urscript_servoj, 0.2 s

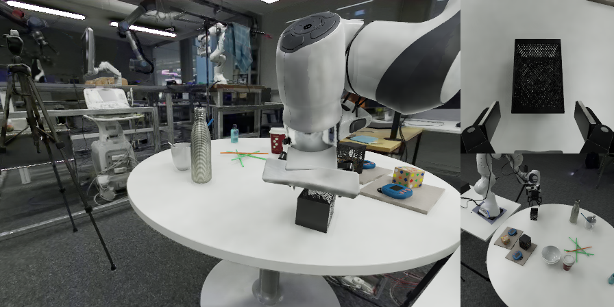R joints 14 12 31 -141 -49 128 149, 359 225 90, 24 -49 -84, -89 -45 0, 87. Camera 71 625 300, 82 -51 -26, -53 -85 1
servoj([0.2528, 0.2027, 0.5387, -2.4638, -0.8547, 2.2300, 2.5982])
rq_move(1)

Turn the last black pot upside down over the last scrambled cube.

servoj([0.2515, 0.2536, 0.5207, -2.4588, -0.9058, 2.2569, 2.6379])
rq_move(0)
